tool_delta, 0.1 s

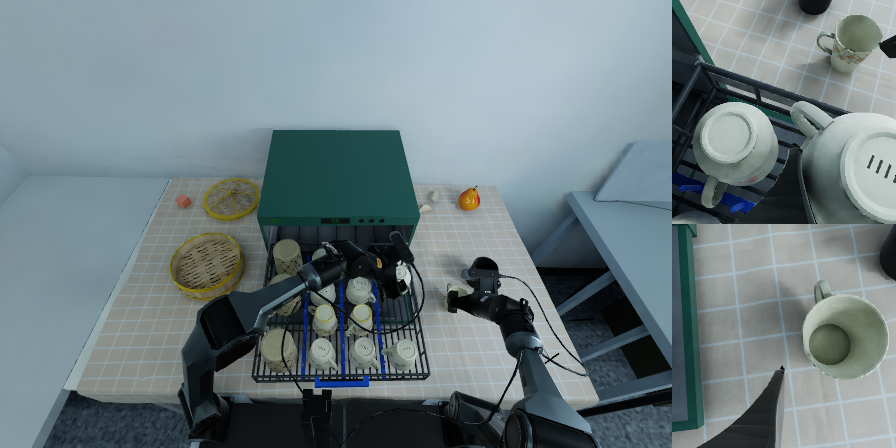R 371 774 353, 5 86 50, 100 0 -10, 89. L 169 693 382, 60 76 23, 35 0 -94, 65. Camera 897, 1 78 62, 100 -2 0

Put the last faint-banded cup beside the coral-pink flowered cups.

R501497516500499501501 L487496511499500497487
